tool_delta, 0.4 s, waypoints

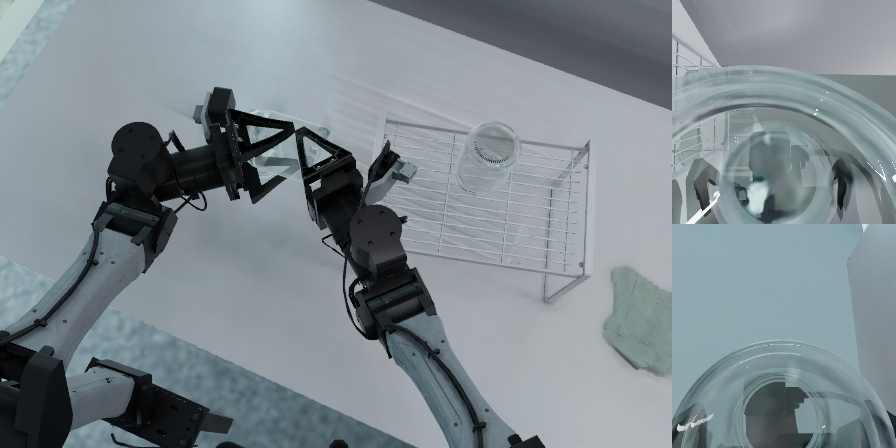R -37 762 365, -48 5 87, 3 100 -4, 75. L -65 758 368, 96 2 27, 1 -100 4, 98. Camera 1069, 0 94 33, 100 0 0

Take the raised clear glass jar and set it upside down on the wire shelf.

R537478414479499479478 L537499434512504512501
